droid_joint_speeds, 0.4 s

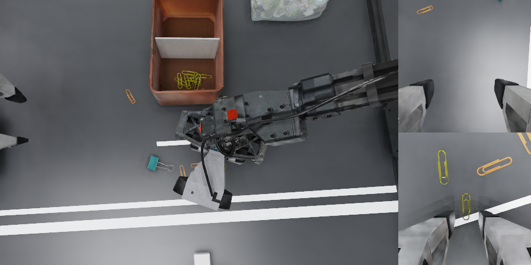R joints 0 27 10 0 56 -68, -10 -46 23, 1 0 -100, 36 93 0, 22. L joints 7 -51 57 -3 53 3, 18 257 184, 3 -51 -86, -100 -8 1, 56. Camera -130 6 714, 21 -2 -98, -6 -100 1

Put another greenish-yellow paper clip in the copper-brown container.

[0.00, 0.06, 0.04, 0.00, -0.10, 0.00, 0.60, 0.00, 0.00, 0.00, 0.00, 0.00, 0.00, 0.00]
